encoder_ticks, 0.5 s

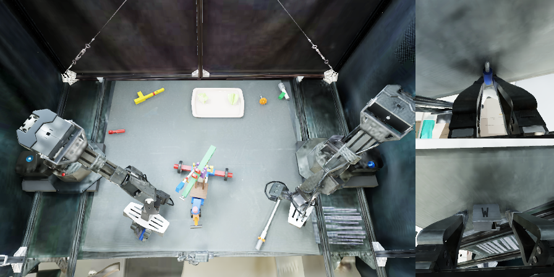R joints 43 -4 57 21 42 59, -181 -362 13, -12 -22 -97, 86 -51 1, 55. L joints -25 19 30 -40 49 -60, -252 206 13, -44 23 -87, -46 -89 0, 12. Camera -319 -5 974, 41 -2 -91, -2 -100 2
2540,2003,2699,2283,2522,2722,55,1761,2269,2386,1592,2610,1364,12

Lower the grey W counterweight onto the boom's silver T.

2554,2004,2699,2282,2520,2733,55,1761,2269,2386,1592,2610,1364,0
